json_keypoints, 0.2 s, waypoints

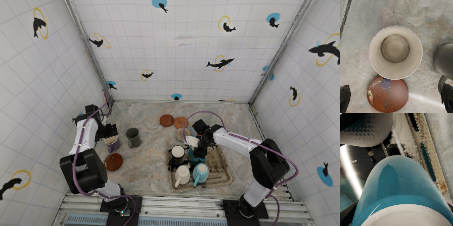R 276 -84 67, 9 22 -97, 98 -21 4, 73. L 307 430 156, 26 8 -96, 38 -92 3, 95. Camera -124 46 864, 66 3 -75, 4 -100 -1
{"right": {"points": [266.0, -111.2, 183.9, 230.8, -74.4, 65.6, 322.1, -94.4, 69.1]}, "left": {"points": [275.7, 421.3, 271.0, 329.5, 377.1, 157.5, 285.4, 483.7, 153.8]}}

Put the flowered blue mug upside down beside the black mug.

{"right": {"points": [253.4, -121.7, 183.3, 233.4, -93.1, 65.6, 284.4, -104.7, 65.7]}, "left": {"points": [282.2, 422.3, 236.6, 333.3, 379.5, 121.3, 286.5, 485.2, 119.2]}}
